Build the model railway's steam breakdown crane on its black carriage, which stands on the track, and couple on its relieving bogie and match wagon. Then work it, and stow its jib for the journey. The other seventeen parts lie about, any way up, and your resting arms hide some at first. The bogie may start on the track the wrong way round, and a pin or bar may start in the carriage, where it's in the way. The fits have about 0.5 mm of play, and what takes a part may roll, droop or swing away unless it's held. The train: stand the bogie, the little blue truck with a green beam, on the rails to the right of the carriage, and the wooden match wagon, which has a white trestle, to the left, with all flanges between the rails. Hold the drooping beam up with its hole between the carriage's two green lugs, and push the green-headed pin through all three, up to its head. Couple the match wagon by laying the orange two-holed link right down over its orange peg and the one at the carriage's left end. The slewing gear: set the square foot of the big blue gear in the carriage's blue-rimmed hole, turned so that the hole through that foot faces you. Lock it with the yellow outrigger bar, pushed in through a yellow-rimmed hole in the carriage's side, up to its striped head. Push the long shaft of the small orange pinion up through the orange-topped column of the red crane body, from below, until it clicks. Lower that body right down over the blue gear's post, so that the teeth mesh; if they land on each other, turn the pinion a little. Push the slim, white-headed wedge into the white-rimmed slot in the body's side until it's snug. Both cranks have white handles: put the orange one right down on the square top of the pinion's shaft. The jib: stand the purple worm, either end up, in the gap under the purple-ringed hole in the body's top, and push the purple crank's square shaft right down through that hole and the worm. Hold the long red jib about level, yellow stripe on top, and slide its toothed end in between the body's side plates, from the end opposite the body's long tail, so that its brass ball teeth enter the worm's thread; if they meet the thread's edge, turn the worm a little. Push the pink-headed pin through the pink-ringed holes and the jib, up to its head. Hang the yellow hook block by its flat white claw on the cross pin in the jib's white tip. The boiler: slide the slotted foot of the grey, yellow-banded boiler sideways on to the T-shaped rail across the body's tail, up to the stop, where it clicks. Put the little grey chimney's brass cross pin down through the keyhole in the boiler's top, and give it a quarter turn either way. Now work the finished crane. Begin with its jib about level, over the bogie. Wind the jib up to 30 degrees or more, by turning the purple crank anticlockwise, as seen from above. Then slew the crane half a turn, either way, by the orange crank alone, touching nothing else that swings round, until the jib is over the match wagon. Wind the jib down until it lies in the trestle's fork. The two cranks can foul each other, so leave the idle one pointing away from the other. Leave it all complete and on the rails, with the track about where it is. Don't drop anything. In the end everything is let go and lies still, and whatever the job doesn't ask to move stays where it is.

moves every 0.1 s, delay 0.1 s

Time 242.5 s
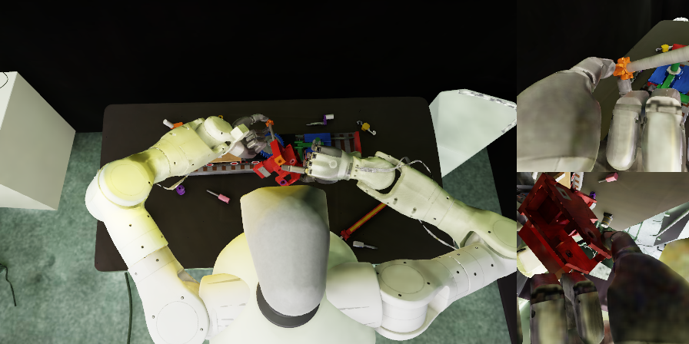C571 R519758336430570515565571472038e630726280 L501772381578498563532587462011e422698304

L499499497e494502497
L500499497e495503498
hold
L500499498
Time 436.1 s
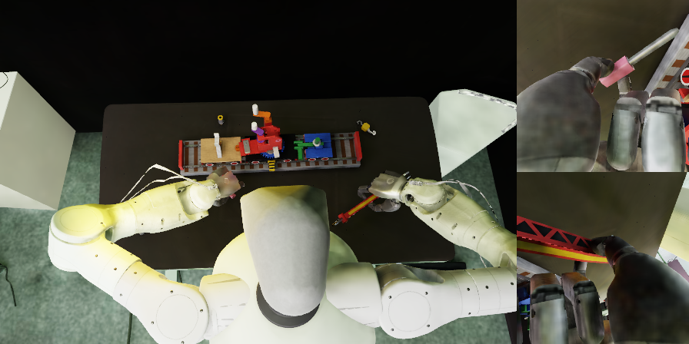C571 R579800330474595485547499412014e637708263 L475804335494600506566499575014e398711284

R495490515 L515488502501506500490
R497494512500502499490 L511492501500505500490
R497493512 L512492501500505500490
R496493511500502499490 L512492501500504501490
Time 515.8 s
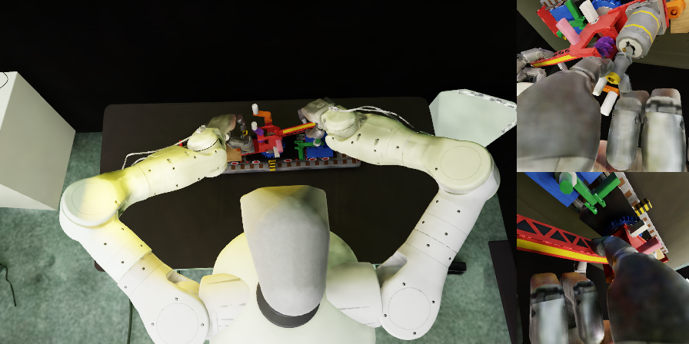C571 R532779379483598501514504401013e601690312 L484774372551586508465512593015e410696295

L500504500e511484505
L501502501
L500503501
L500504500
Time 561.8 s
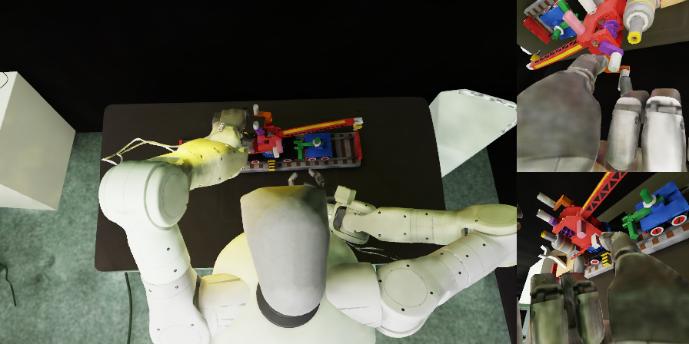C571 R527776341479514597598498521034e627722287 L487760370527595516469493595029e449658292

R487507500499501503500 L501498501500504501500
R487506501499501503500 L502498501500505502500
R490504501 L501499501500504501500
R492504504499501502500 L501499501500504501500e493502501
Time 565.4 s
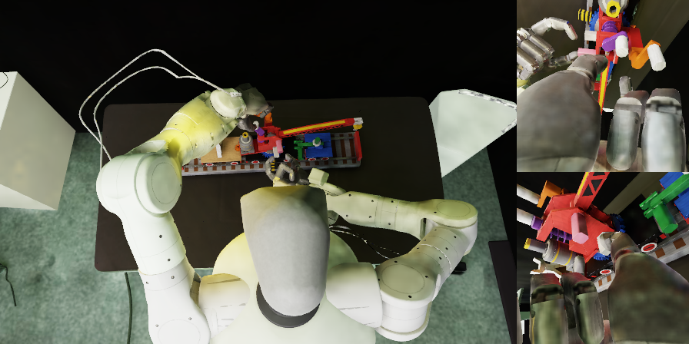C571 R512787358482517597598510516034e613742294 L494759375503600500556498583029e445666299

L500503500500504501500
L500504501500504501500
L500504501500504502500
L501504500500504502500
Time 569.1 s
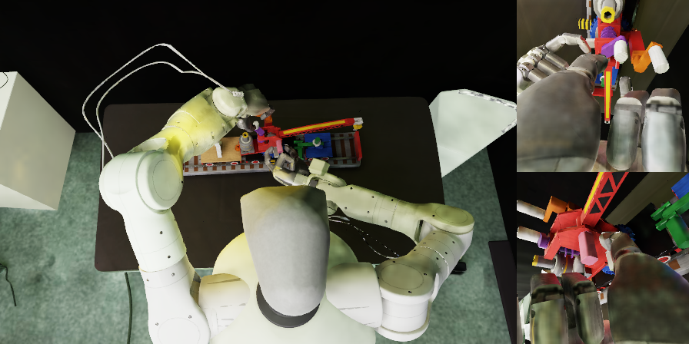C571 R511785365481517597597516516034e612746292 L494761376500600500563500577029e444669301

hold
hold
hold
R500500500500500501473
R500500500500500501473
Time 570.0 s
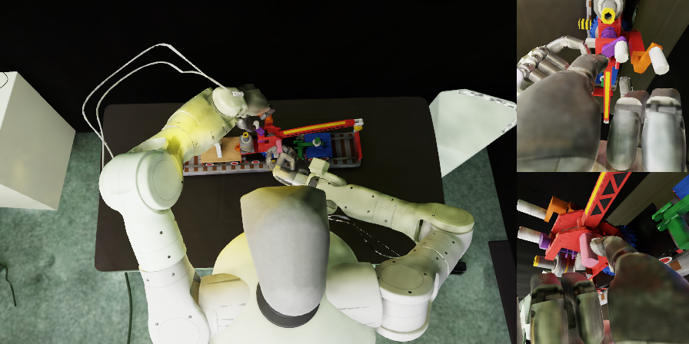C571 R511785365481517597597517516013e612746292 L494761376500600500563500577029e444669301

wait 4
L500502501
L500503501
L500504501
L500504501
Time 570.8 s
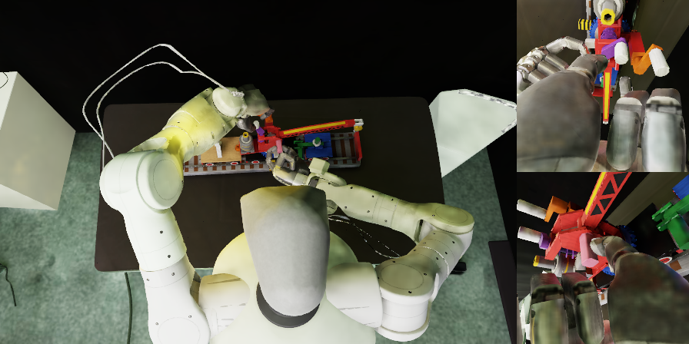C571 R511785365481517597597517516013e612746292 L494762376500600499563500577029e444669301

L500503501
L499503501
L499504501
L499504502
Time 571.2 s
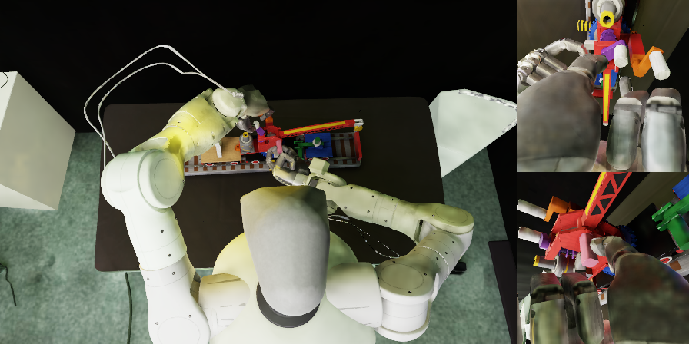C571 R511785365481517597597517516013e612746292 L494763376500600499563500577029e444670302

L500503502e495505502
L500503501e494505502
L499503501
L499503501
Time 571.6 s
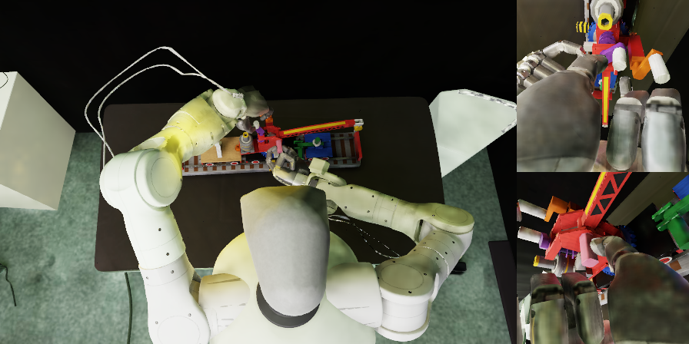C571 R511785365481517597597517516013e612746292 L494765376500600499563500577029e443672303

L499504501
L500504502
L500503502
L499503501
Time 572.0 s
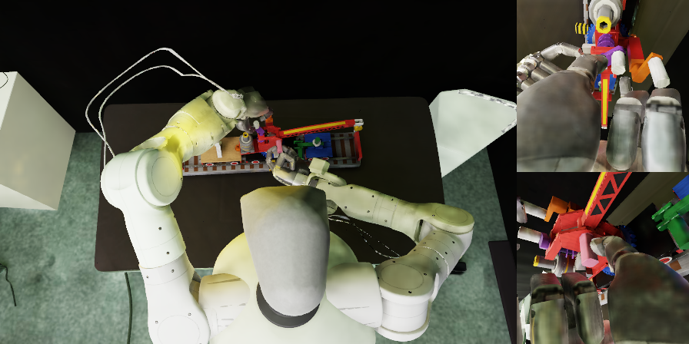C571 R511785365481517597597517516013e612746292 L493766377500600499563500577029e443673303

L499503501
L500504502
L500504502
L499503501
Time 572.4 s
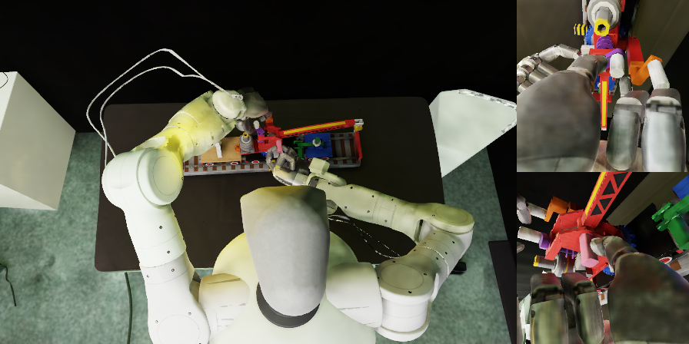C571 R511785365481517597597517516013e612746292 L493768377500600499563500577029e443674304

L499502501
L500503501
L500503501
L499503501
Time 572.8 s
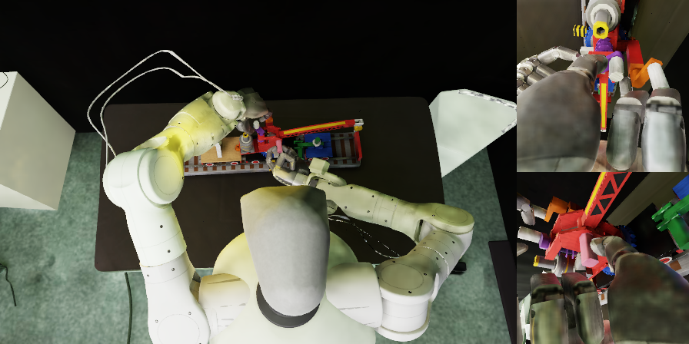C571 R511785365481517597597517516013e612746292 L493769377500600499563500577029e443674304

L499502501e496504501
hold
hold
hold
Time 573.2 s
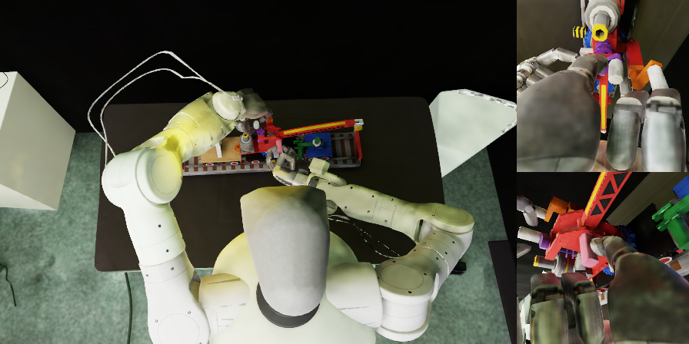C571 R511785365481517597597517516013e612746292 L493769377500600499563500577029e442675304

hold
L500500501500500500477
L500500501500500500477
L501500500500500501494
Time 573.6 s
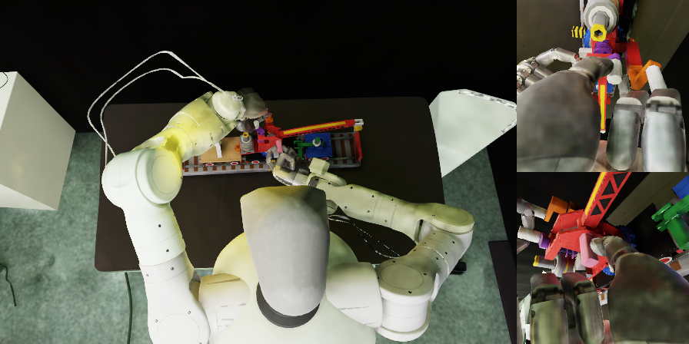C571 R511785365481517597597517516013e612746292 L493769378500600500563500577015e442675304

L501500499500500501494
L500500499500500500494
hold
hold
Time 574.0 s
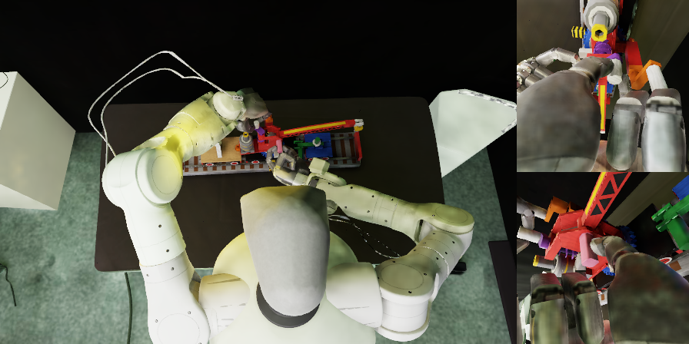C571 R511785365481517597597517516013e612746292 L493769378500600500563500577015e442675304

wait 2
L499500499
L498500498
L498500497
L498500497
L498500497
L498500497
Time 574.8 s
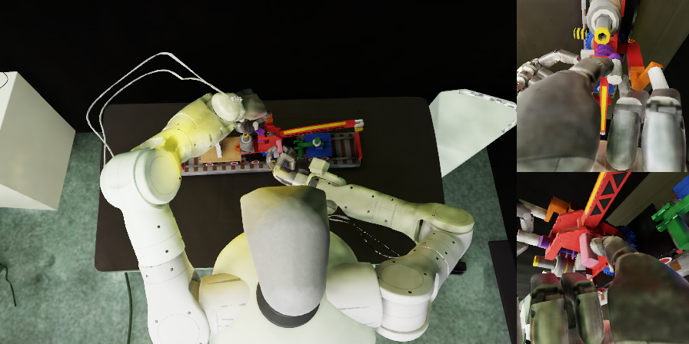C571 R511785365481517597597517516013e612746292 L492769376500600500563500577015e442674304

L498500497
L499500497
L499500497
L499500496
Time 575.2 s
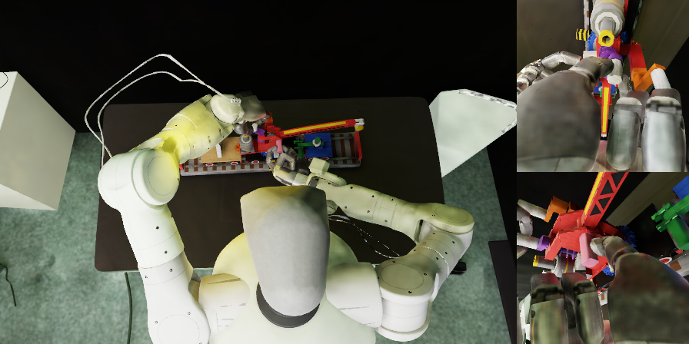C571 R511785365481517597597517516013e612746292 L492769375500600500563500577015e441674303

L499500496
L499500497
L500500497
L500500497
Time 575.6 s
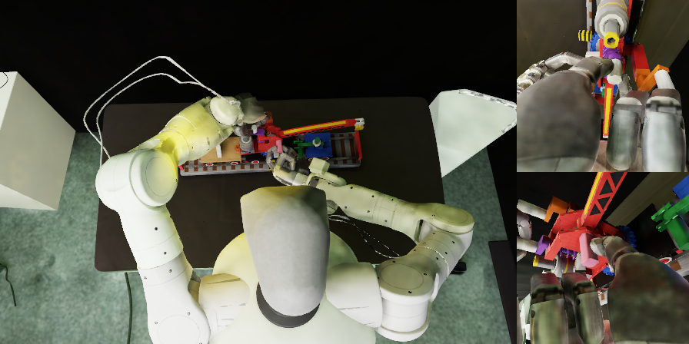C571 R511785365481517597597517516013e612746292 L491769374500600500563500577015e440673303

L500500496
L500500496
L500500496
L501500497
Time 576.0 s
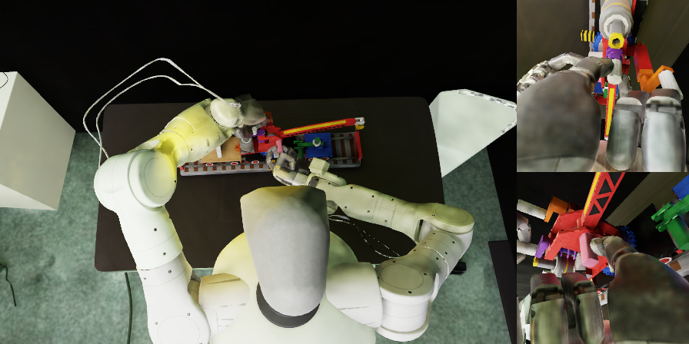C571 R511785365481517597597517516013e612746292 L491769372500600500563500577015e440672302

L501500498
L501500497
L502500497
L502500497
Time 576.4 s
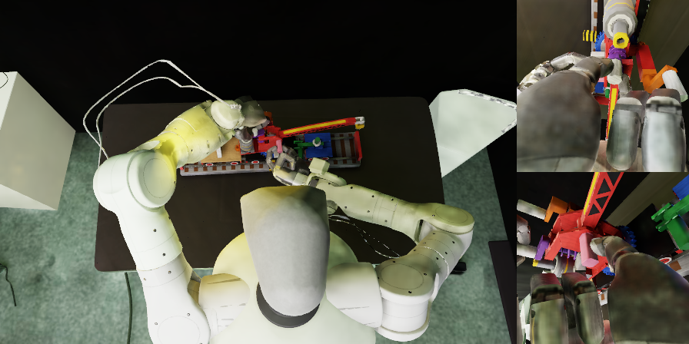C571 R511785365481517597597517516013e612746292 L492769371499600500563500577015e440671302

L502500496
L502500497
L503500498
L503500498
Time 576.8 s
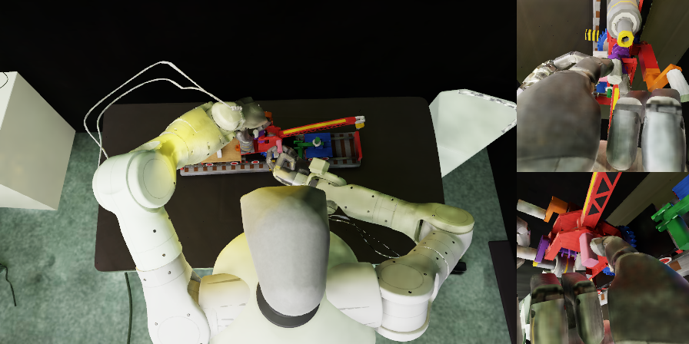C571 R511785365481517597597517516013e612746292 L493769370499600500563500577015e440671301

L504500497
L503500497
L503500498
L503500499
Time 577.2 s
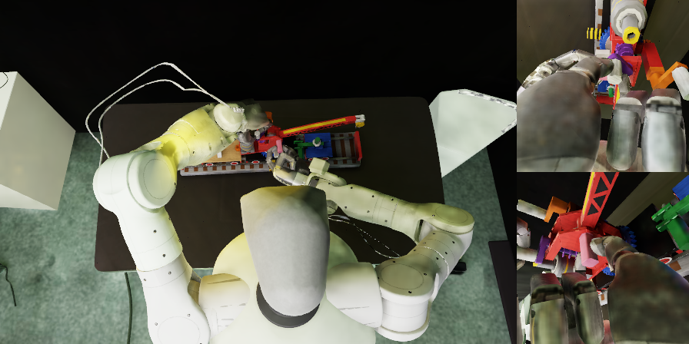C571 R511785365481517597597517516013e612746292 L494769369500600500563501577015e441671301

L503500499
L503500499
L504500499
L504500499
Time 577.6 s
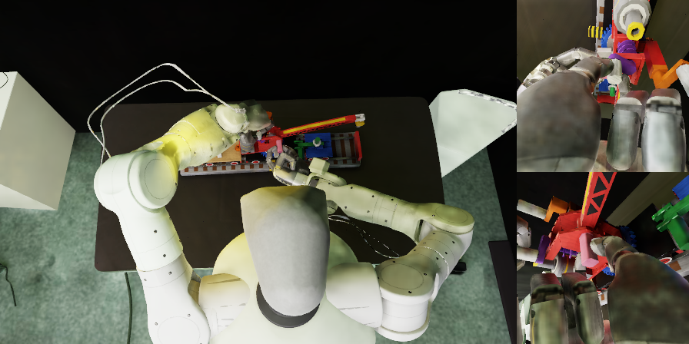C571 R511785365481517597597517516013e612746292 L495769368500600500564501577015e441671301

L503500499
L502500500
L503500500
L504500501
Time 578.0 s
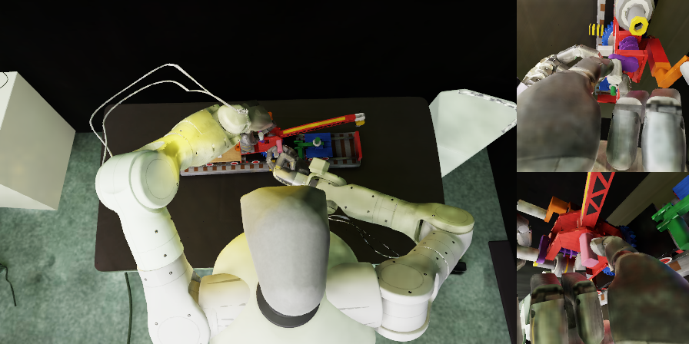C571 R511785365481517597597517516013e612746292 L497769368500600500564500577015e442671301

L504500501
L503500501
L503500501
L503500501
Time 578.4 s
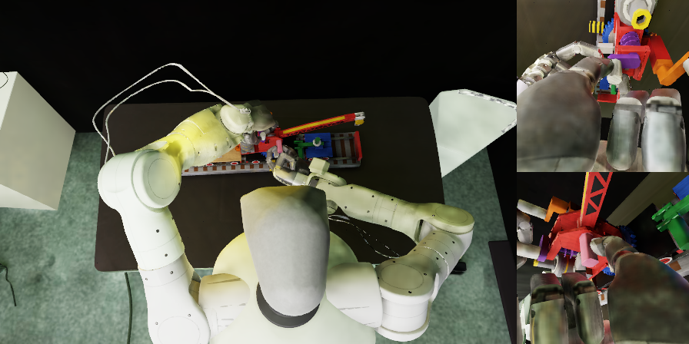C571 R511785365481517597597517516013e612746292 L498769368500600500564501577015e443671302

L503500501
L503500502
L503500502
L503500502
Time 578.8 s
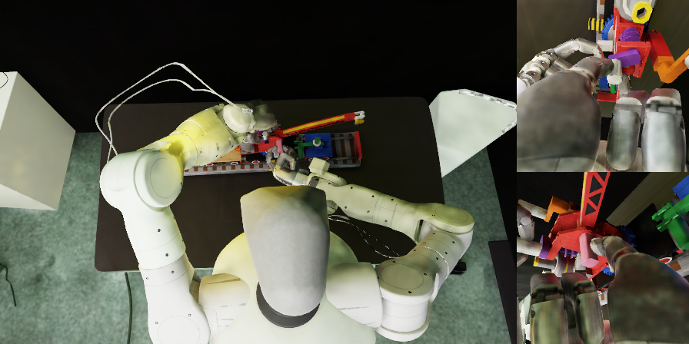C571 R511785365481517597597517516013e612746292 L499769369500600500564500577015e443671302

L503500502
L502500502
L502500502
L502500503e496504502
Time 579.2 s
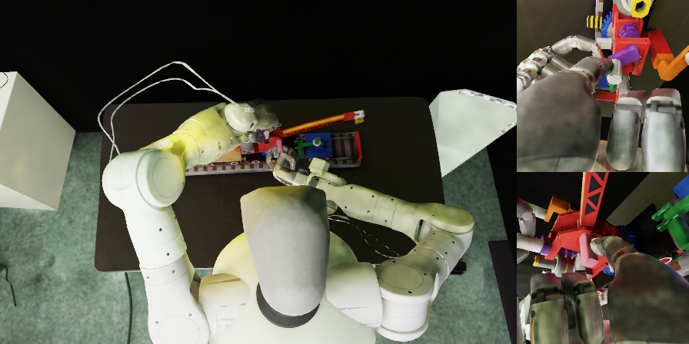C571 R511785365481517597597517516013e612746292 L500769370500600500563500577015e444672303

L502500503e496505502
L502500503
L502500503
L502500503
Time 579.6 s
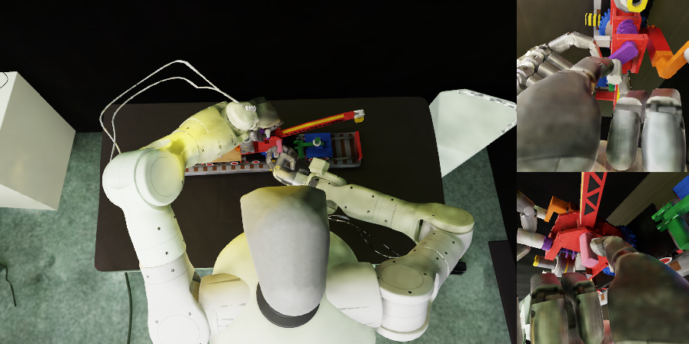C571 R511785365481517597597517516013e612746292 L501769371500600500563500577015e444673304

L501500503
L501500503
L501500504
L501500504
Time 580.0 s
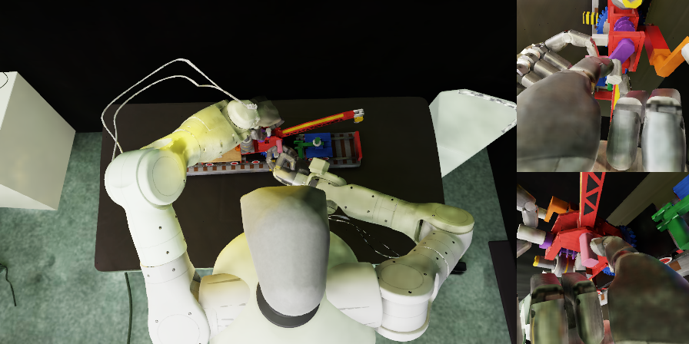C571 R511785365481517597597517516013e612746292 L502769372500600500563500577015e444674304

L501500504
L501500503
L500500503e495504502
L500500503e495505502
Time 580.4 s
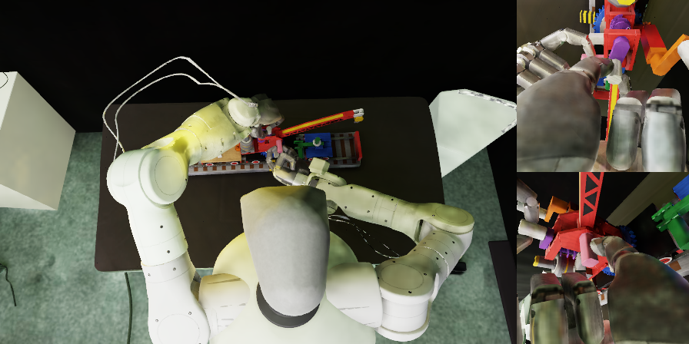C571 R511785365481517597597517516013e612746292 L502769373499600500564501577015e444675305

L500500504
L499500505
L499500504
L500500503
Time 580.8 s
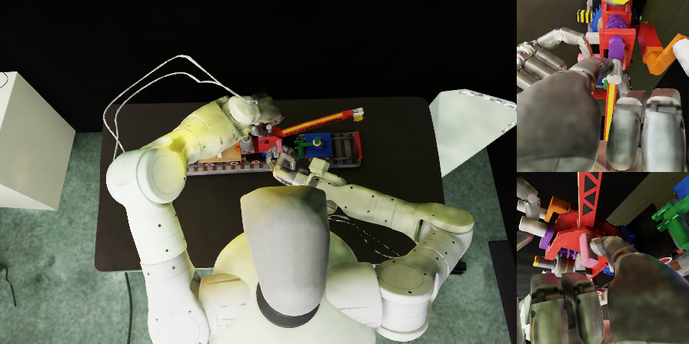C571 R511785365481517597597517516013e612746292 L502769375500600500563500577015e444676305

L499500503
L498500504
L498500504
L498500504
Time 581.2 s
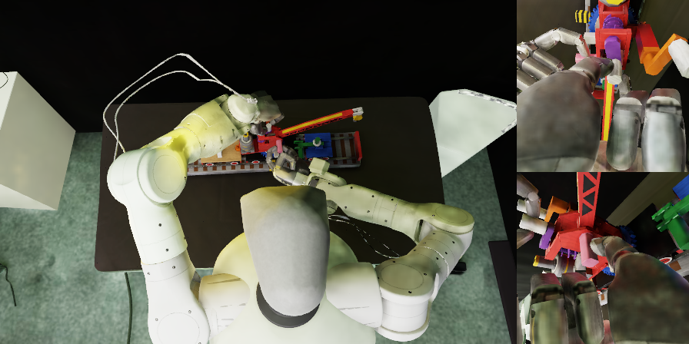C571 R511785365481517597597517516013e612746292 L502769376500600500563500577015e444677306

L498500504
L498500504
L498500503
L497500503
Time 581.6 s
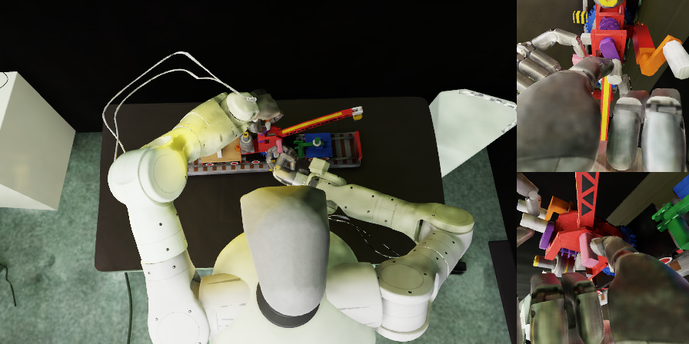C571 R511785365481517597597517516013e612746292 L501769377500600499563500577015e444677306

L497500504e494504501
L496500504e494504501
L496500504
L497500503
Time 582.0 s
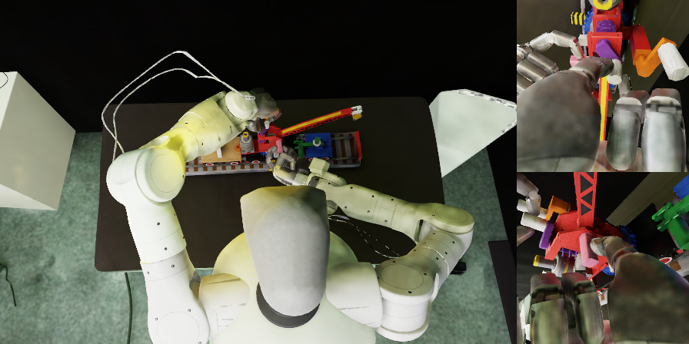C571 R511785365481517597597517516013e612746292 L500769378500600499564501577015e443678306

L496500502
L496500502
L495500503
L495499503
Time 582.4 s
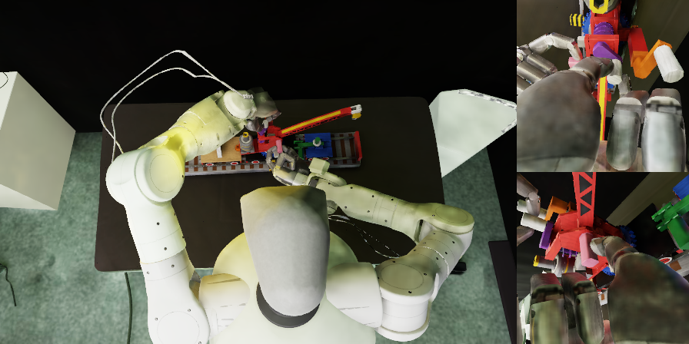C571 R511785365481517597597517516013e612746292 L499769379500600500564500577015e442679306

L495500502
L496500502
L496500502
L496500501
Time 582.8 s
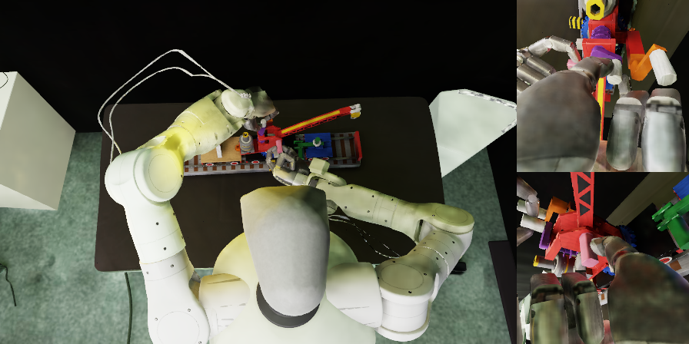C571 R511785365481517597597517516013e612746292 L498769379500600499563500577015e442679306

L495500501
L495500501
L495500500
L496500500
